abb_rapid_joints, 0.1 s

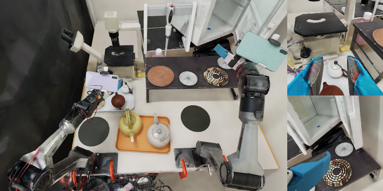R joints -11 53 -78 -12 51 164, 330 -381 411, 86 -33 -39, -44 -86 -24, 110. L joints -21 59 -38 4 9 129, 373 142 207, 84 -30 -45, -31 -95 4, 43. Camera -182 11 905, 54 -2 -84, -5 -100 -1
T_ROB_R: MoveAbsJ [-11.3,53.2,-78.0,-11.8,51.2,163.5], vmax, fine, tool0;
T_ROB_R: g_MoveTo 110.5;
T_ROB_L: MoveAbsJ [-21.1,58.8,-38.2,4.3,8.9,129.2], vmax, fine, tool0;
T_ROB_L: g_MoveTo 43.0;

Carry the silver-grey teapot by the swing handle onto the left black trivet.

T_ROB_R: MoveAbsJ [-12.1,53.0,-84.9,-13.5,58.4,166.1], vmax, fine, tool0;
T_ROB_R: g_MoveTo 109.8;
T_ROB_L: MoveAbsJ [-25.8,57.5,-42.7,3.6,17.9,125.4], vmax, fine, tool0;
T_ROB_L: g_MoveTo 41.5;
